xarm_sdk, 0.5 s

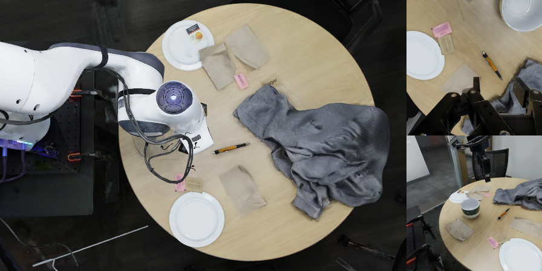R 540 -80 281, 11 -10 -99, 38 92 -5, 50. Camera 552 -211 1381, 0 12 -99, 100 -4 0
arm.set_servo_cartesian([540.4, -79.5, 281.3, -177.0, 8.3, 157.8])
arm.set_gripper_position(477)

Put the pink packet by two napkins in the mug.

arm.set_servo_cartesian([582.4, -30.5, 232.9, -178.5, 6.7, 147.9])
arm.set_gripper_position(484)
